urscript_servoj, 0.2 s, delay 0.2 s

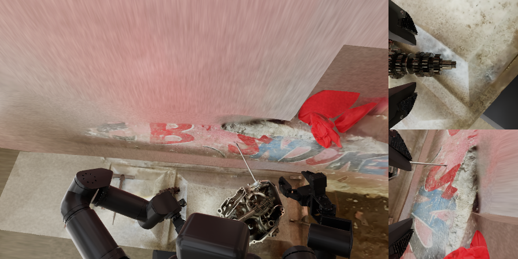R joints 23 -15 -33 -154 -8 74 38, 373 -349 229, 79 18 -59, 23 -97 2, 82. L joints 91 140 41 -134 -16 44 -50, 256 153 28, 5 3 -100, -54 84 0, 69. Camera 64 44 1300, 43 0 -90, -1 -100 -1
servoj([0.3963, -0.2674, -0.5808, -2.6830, -0.1329, 1.2871, 0.6601]) # right
rq_move(0) # right
servoj([1.5834, 2.4378, 0.7229, -2.3320, -0.2764, 0.7763, -0.8668]) # left
rq_move(41) # left

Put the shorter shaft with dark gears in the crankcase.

servoj([1.6245, 2.4569, 0.7244, -2.2770, -0.2725, 0.7565, -0.8419]) # left
rq_move(167) # left
